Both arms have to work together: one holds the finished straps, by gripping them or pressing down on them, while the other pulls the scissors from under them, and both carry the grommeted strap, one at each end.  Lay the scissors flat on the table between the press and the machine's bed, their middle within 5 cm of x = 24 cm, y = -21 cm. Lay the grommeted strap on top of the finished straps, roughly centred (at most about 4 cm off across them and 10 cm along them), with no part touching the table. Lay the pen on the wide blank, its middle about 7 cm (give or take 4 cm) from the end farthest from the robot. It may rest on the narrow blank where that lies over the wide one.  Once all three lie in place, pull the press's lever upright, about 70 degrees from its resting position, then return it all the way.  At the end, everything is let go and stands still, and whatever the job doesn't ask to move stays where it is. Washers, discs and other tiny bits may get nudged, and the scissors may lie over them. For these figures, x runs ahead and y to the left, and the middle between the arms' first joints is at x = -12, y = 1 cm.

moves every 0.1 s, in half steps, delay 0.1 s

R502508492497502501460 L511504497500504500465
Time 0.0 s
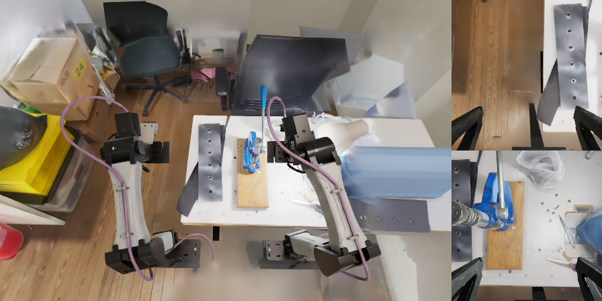C562 R548674343501587548600500499090 L436677344500589546600500500090

R505518484495504501460 L524508496501508498465
R511544458485508502460 L555520486504520498481
R518560436479512504460 L584526481508530498500
R523578411474518505460 L614530478514540497500
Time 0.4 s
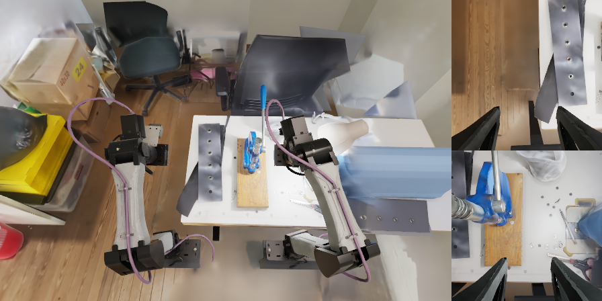C562 R549680340501590543600499498032 L441680342504590544600499493055

R530588396468522506478 L627532479516542496500
R537596392465526507500 L632536482516542493500
R543598390465530507500 L632536486516542493500
R564590401471540506500 L632536491517540491500
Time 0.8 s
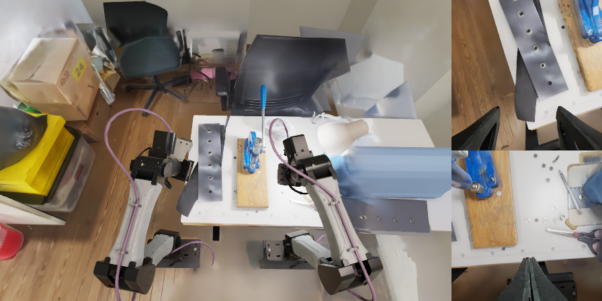C562 R554695325503596528599500488000 L463688335518589542593498464055

R583580410476548504500 L633534492520540491500
R604560432487558502500 L637534494520538491500
R614546447496560500500 L638530497519538488500
R618532466502556497500 L642530501517538487500
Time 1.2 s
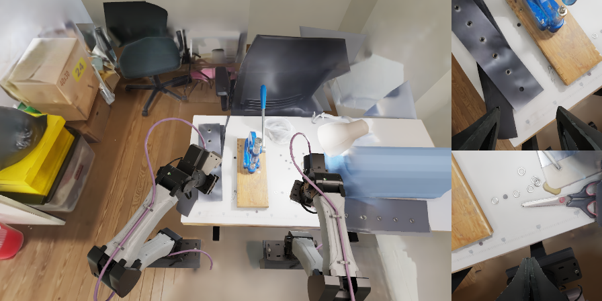C562 R569708312507599514590499456000 L486698329532587538579498439055

R621528477506554494500 L645534503516540489500
R623526486507550492500 L649536501514542488500
R627528488507550492500 L653534501515544486500
R633530492508552491500 L655534502514546485500
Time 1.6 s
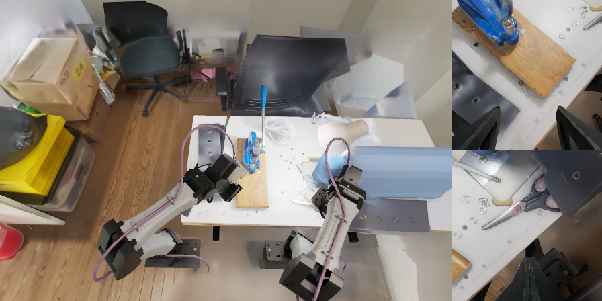C562 R590713306515598511566498425000 L508706326542586531562498422055

R639532495509552489500 L658534502514550485500
R644536501509552485500 L663528500510552483500
R650536504509554482500 L672516501511554478500
R653536510511556478500 L679506501512556477500
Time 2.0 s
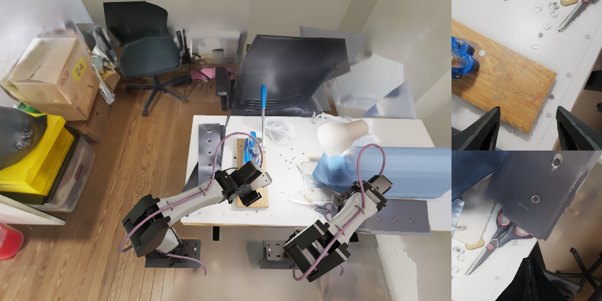C562 R610721303519598507540499408000 L528718324547586520542498409055

R662532511509558473500 L677510497509558477500
R658522516509552470500 L672516490508560479500
R650518518507548469500 L666524484506562483500
R617508515507536474500 L661530473505562484500
